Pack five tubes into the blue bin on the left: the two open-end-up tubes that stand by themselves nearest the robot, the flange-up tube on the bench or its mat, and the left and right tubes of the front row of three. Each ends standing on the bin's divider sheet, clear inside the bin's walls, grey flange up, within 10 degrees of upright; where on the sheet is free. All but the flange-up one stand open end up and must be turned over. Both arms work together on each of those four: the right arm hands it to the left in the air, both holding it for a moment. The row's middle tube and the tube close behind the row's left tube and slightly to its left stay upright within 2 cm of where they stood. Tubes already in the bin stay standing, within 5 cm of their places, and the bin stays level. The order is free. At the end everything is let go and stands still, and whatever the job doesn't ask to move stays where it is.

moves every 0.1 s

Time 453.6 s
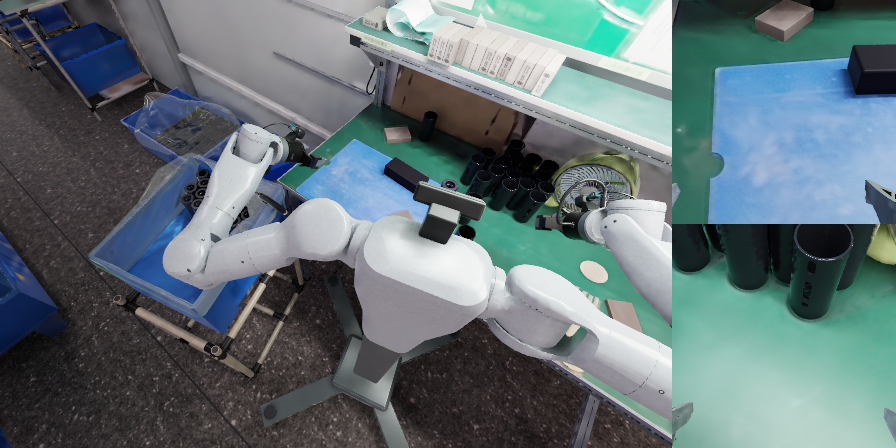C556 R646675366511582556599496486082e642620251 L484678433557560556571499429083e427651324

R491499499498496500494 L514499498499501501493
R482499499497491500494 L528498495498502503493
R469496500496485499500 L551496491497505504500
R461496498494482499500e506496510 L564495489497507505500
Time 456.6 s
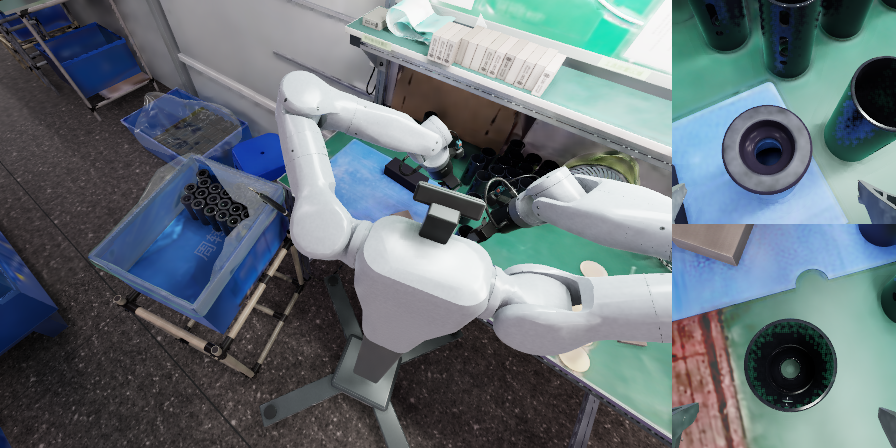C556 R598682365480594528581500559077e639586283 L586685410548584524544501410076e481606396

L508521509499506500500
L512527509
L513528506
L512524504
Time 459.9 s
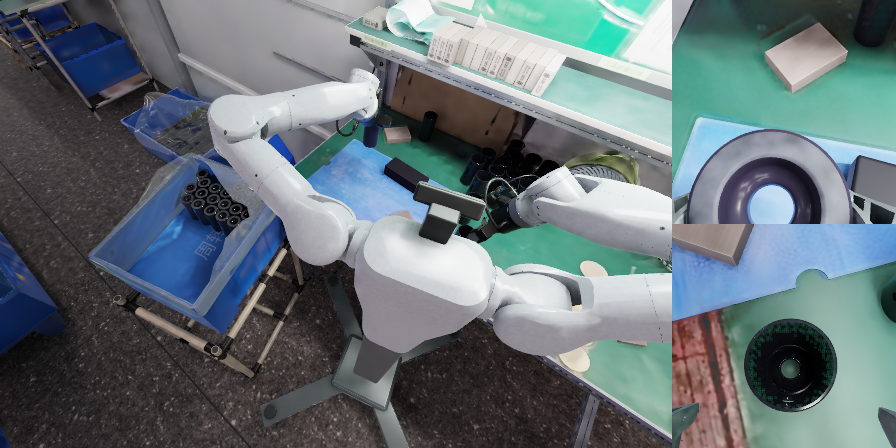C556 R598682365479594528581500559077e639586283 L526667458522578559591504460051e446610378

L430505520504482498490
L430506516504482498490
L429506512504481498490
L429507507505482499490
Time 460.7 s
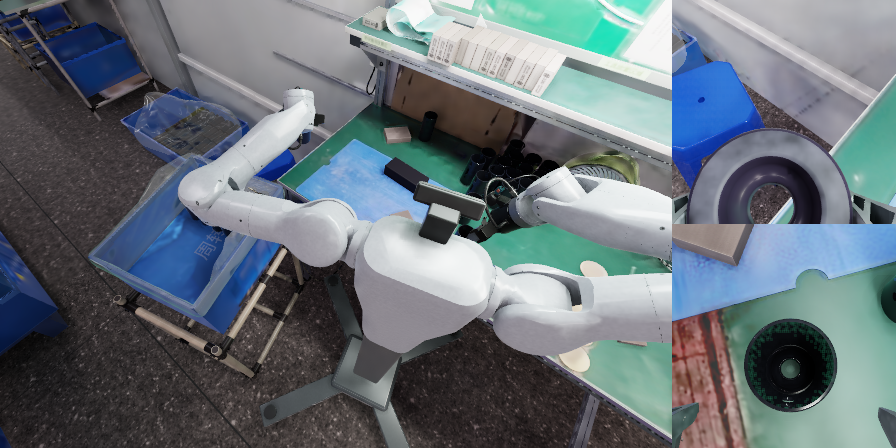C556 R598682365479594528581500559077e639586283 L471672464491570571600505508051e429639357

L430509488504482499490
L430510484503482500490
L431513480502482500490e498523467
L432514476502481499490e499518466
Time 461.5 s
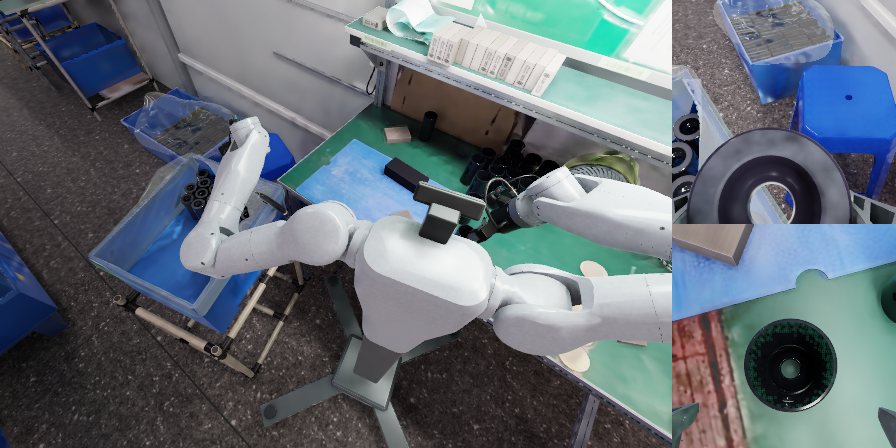C556 R598682365479594528581500559077e639586283 L414683444454566560581502559051e430660331

L438518460499480498490e502503474
L440519458499480497490e502501475
L441520455498480497490
L443521454497481496490
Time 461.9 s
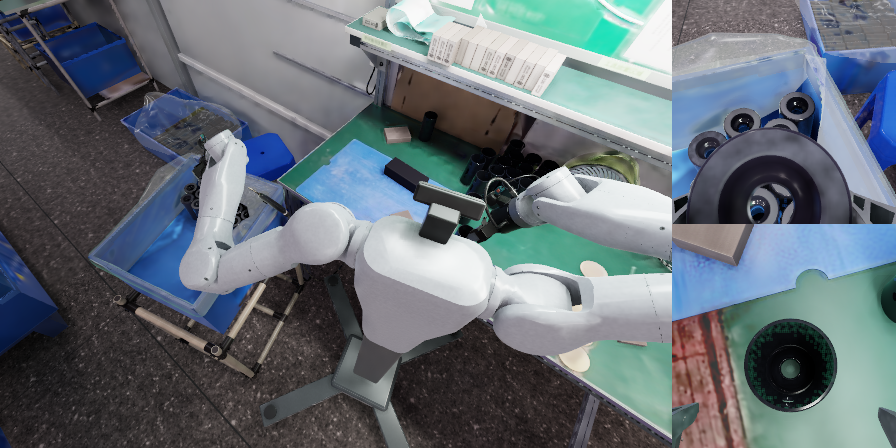C556 R598682365479594528581500559077e639586283 L390691428443569545561500579051e431662323

L445522453497482496490
L450523453497484496490
L454523454497486495490
L464521460497489495490
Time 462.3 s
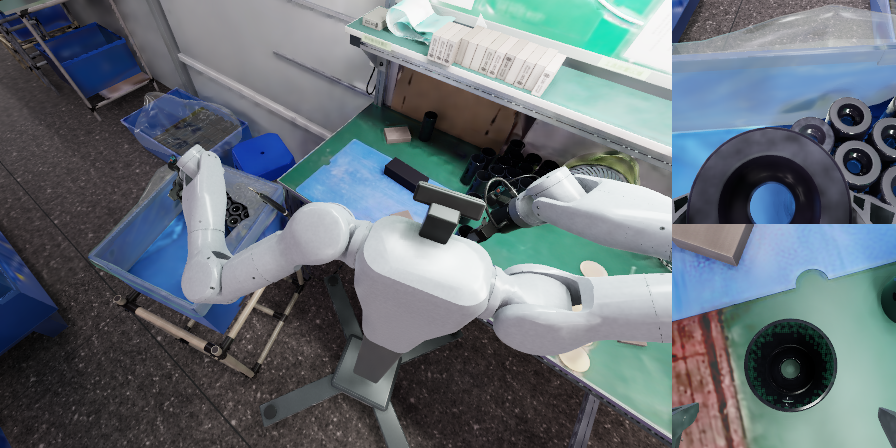C556 R598682365479594528581500559077e639586283 L372700410440574530544500590051e433664317

L472519464497492495490
L482515474498497496490e499492488
L487512478498498497490e498490488
L492506487
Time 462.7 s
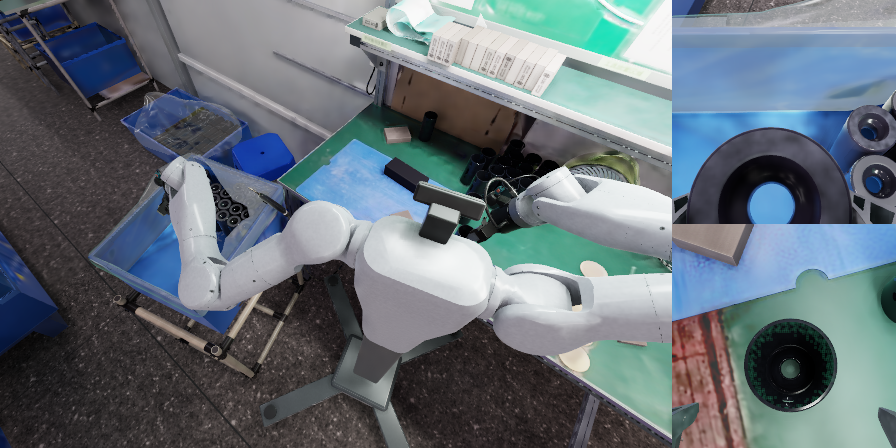C556 R598682365479594528581500559077e639586283 L366705401443578525540499592051e433662313

L496502495
hold
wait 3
L491509502499500498490
L483519506499500497490
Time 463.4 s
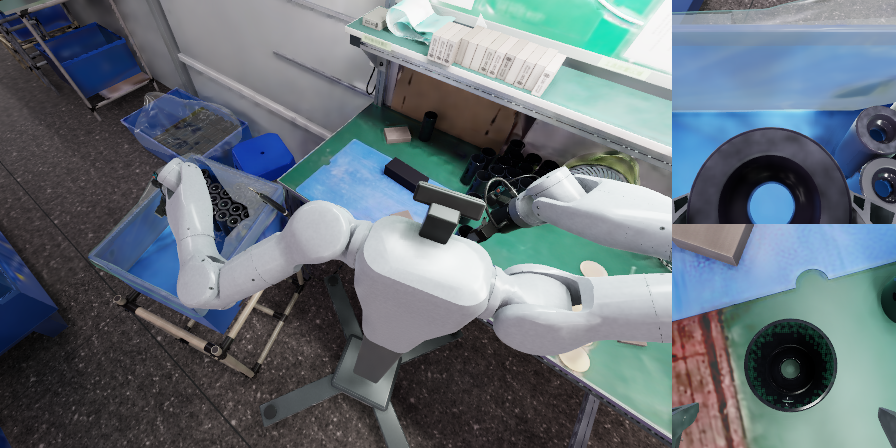C556 R598682365479594528581500559077e639586283 L364707400444579524539499592051e433662314

L474534508498500496490
L471544511497500494490
L475549507496499495490e491490535
L481547506497499497490e495493533
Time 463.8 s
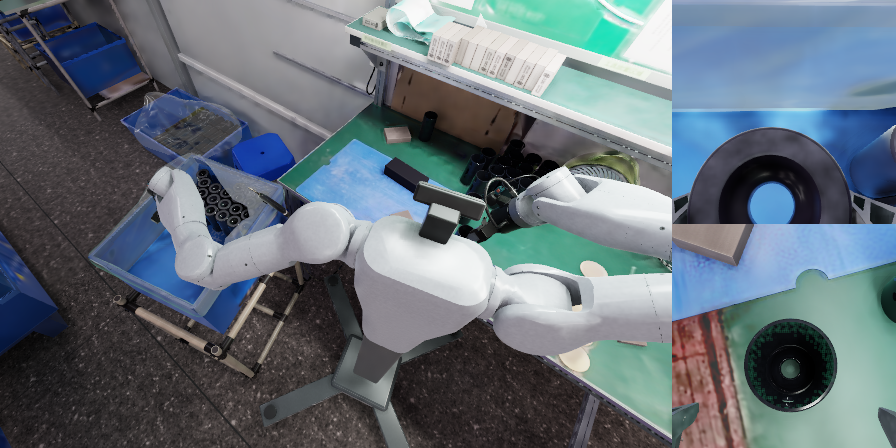C556 R598682365479594528581500559077e639586283 L353725405450584522539499592051e430659326

L489543502
L495539500
L499533500
L500527500
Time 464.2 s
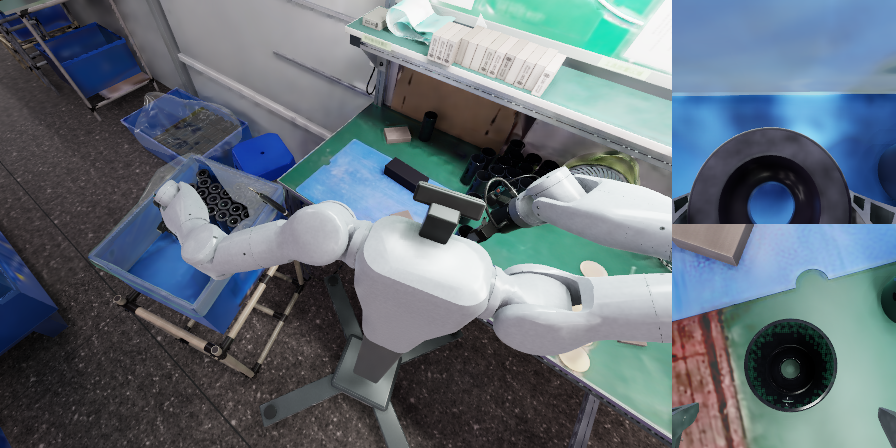C556 R598682365479594528581500559077e639586283 L351740405451584521539500592051e430660334

L500519501
L501513501
L501506501
L500502501
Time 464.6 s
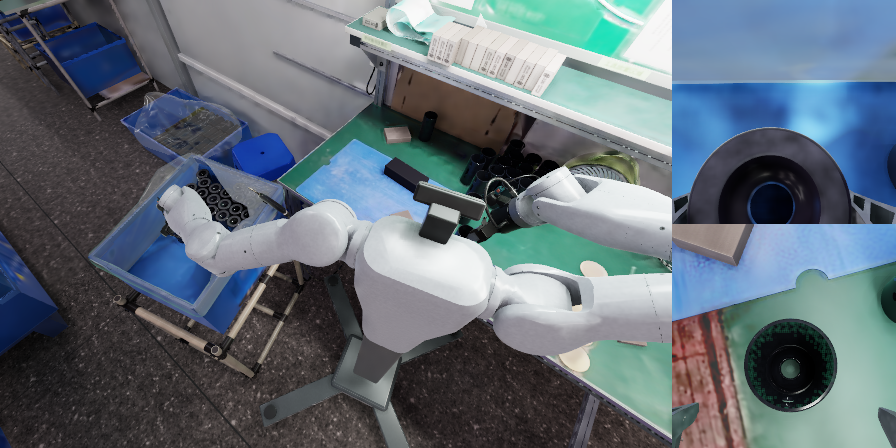C556 R598682365479594528581500559077e639586283 L351744405451584521539500592051e431662336

hold
hold
hold
hold
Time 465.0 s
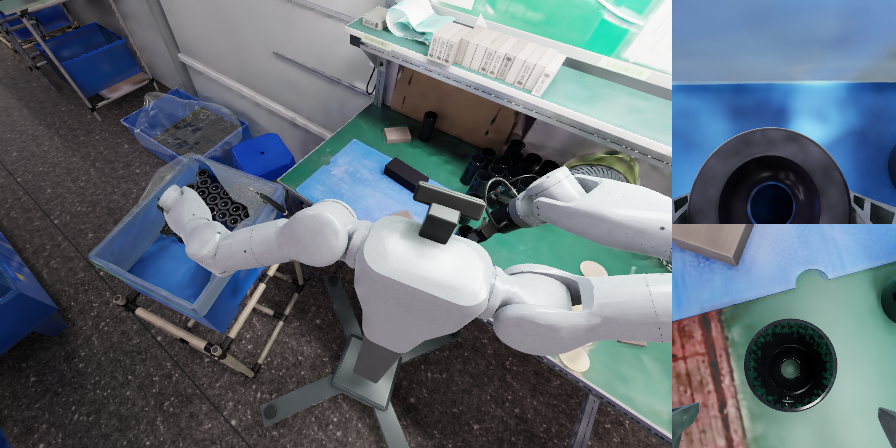C556 R598682365479594528581500559077e639586283 L351744405451584521539500592051e431662336

R500501501500494499500 L500500500500500500517
R501503502500488499500 L500500500500500499517
R501506505499482500500 L500500500500500499513
R501510506499479501500
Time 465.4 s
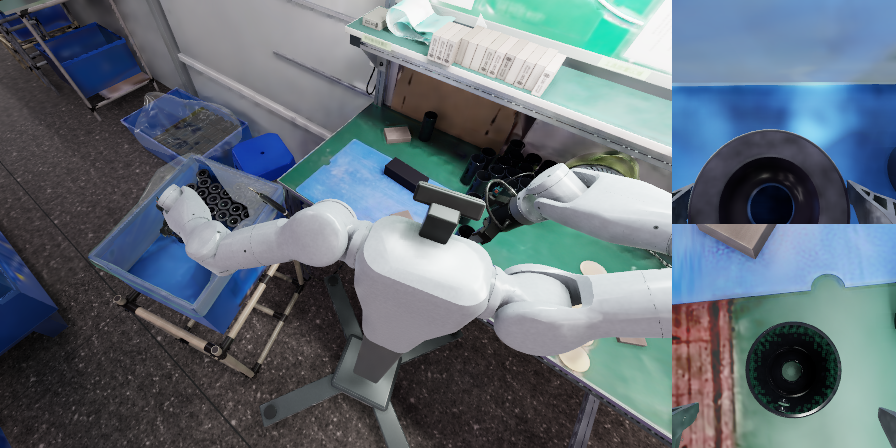C556 R598683365476594524570499572077e640586286 L350744405451585521539500592066e431662337

R499516507499484500500
R496521506499489500500
R493527505499494500500
R492531504
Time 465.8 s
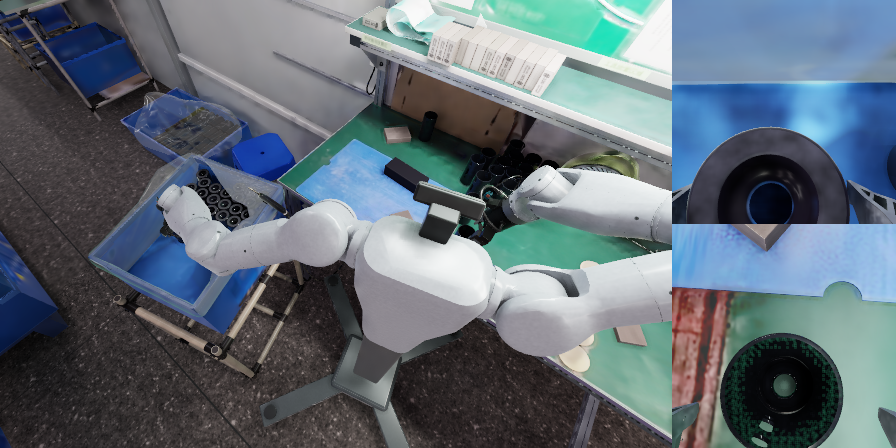C556 R597691369472594520556499583077e641587296 L351744405451585521539500592066e431662337

R492526502
R493519501
R496510501500499500460
R499504500500499500460
